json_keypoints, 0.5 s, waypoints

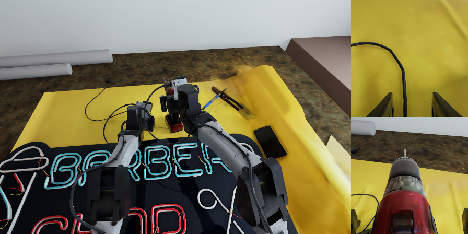R 670 -2 203, 93 21 -30, 22 -97 0, 97. L 706 122 31, 82 -27 -51, -31 -95 0, 36. Camera 115 49 706, 65 -7 -76, -10 -99 0
{"right": {"points": [558.6, -27.1, 238.8, 657.2, 55.5, 202.6, 683.3, -59.0, 203.0]}, "left": {"points": [608.1, 154.1, 92.4, 697.6, 95.5, 31.3, 714.9, 148.8, 31.2]}}

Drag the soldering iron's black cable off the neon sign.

{"right": {"points": [526.6, -35.5, 241.7, 622.6, 47.6, 199.7, 649.8, -67.4, 200.5]}, "left": {"points": [599.3, 156.6, 114.2, 687.9, 98.0, 51.8, 705.2, 151.3, 51.5]}}
